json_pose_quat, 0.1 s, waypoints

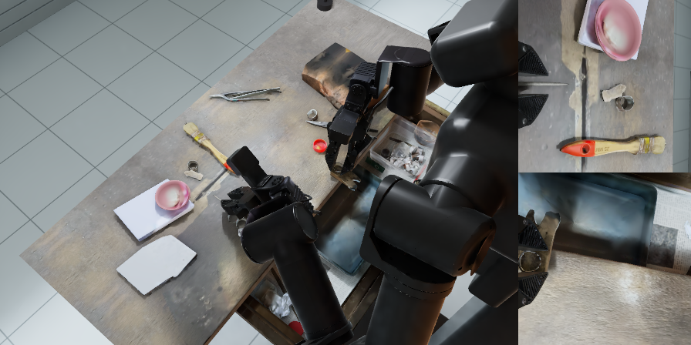R 273 -50 33, -5 24 -97, 97 23 0, 22. L 412 192 30, 67 1 -74, 3 -100 0, 18. Camera -15 588 1026, 36 -42 -83, -76 -65 0
{"right": {"position": [0.273, -0.050, 0.033], "rotation": [0.097, -0.617, -0.777, -0.078], "gripper": 0.022}, "left": {"position": [0.412, 0.192, 0.030], "rotation": [0.003, -0.933, -0.013, -0.358], "gripper": 0.018}}

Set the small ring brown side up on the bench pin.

{"right": {"rotation": [0.098, -0.618, -0.777, -0.076], "gripper": 0.012}, "left": {"position": [0.417, 0.193, 0.022], "rotation": [0.005, -0.933, -0.013, -0.360]}}
